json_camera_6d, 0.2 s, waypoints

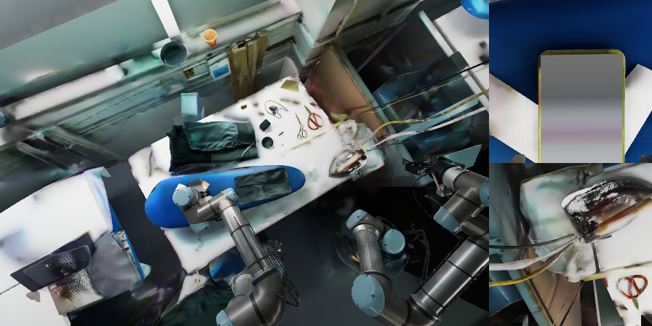R 706 -19 949, -9 -37 93, -98 22 -1, 88. L -246 175 1196, -1 14 99, -98 20 -4, 88. Camera 1364, 0 -13 -99
{"right": {"position": [0.706, -0.019, 0.949], "rotation": [0.195, 0.905, 0.379, -0.977, 0.215, -0.011], "gripper": 0.088}, "left": {"position": [-0.246, 0.175, 1.196], "rotation": [0.208, 0.969, -0.131, -0.978, 0.205, -0.040], "gripper": 0.088}}

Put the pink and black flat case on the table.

{"right": {"position": [0.706, -0.019, 0.949], "rotation": [0.195, 0.905, 0.379, -0.977, 0.215, -0.010], "gripper": 0.088}, "left": {"position": [-0.246, 0.175, 1.195], "rotation": [0.208, 0.969, -0.133, -0.978, 0.205, -0.040], "gripper": 0.088}}
